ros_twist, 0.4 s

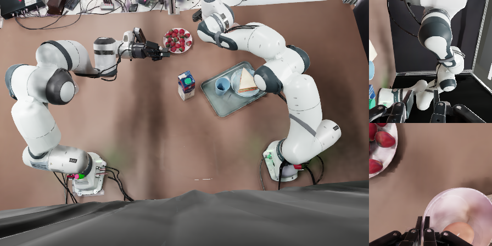R 690 -200 109, 7 -12 -99, 51 -84 14, 6. L 480 56 316, -23 -96 15, 4 15 99, 35. Camera -143 3 1304, 26 -1 -97, -6 -100 -1

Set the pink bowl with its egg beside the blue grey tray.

right_twist: {linear: {x: -0.062, y: -0.078, z: 0.074}, angular: {x: 0.00, y: 0.00, z: 0.00}}
right_gripper: {position: 0.000}
left_twist: {linear: {x: 0.000, y: 0.000, z: 0.000}, angular: {x: 0.00, y: 0.00, z: 0.00}}
left_gripper: {position: 0.035}
